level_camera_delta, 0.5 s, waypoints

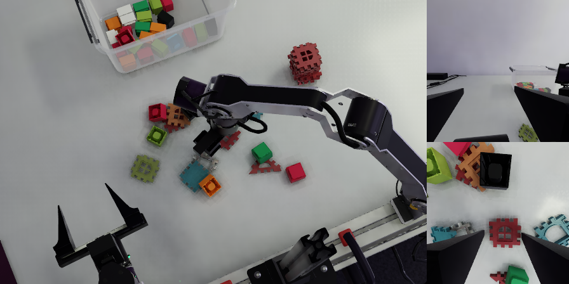R 24 1365 396, 0 100 0, 67 0 74, 63. L -229 1186 221, -45 7 89, 89 2 45, 88. Camera 1381, 0 96 27, 100 0 0

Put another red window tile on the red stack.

R500499500500500500471
